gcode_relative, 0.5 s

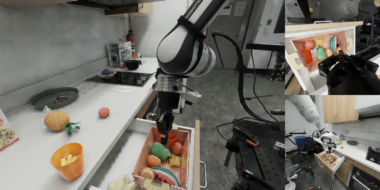R 474 104 216, -4 41 -91, 9 91 40, 3. Camera 382 468 577, 37 -82 -44, -92 -40 -4

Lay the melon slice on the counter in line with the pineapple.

G91 G1 X-16.8 Y6.4 Z-43.8 A-0.8 B1.9 C4.8 S62.1
